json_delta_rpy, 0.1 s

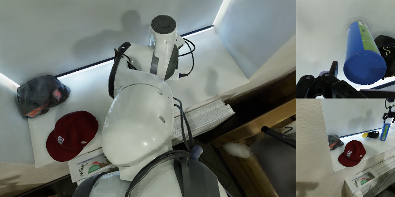R 532 -397 216, 13 -16 -98, 76 65 -1, 88. Camera 229 -63 914, 29 -25 -92, -65 -76 0

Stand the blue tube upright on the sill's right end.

{"arm": {"position": {"x": 1.1, "y": -1.1, "z": -7.4}, "rotation": {"roll": -0.1, "pitch": -0.1, "yaw": 0.0}}}
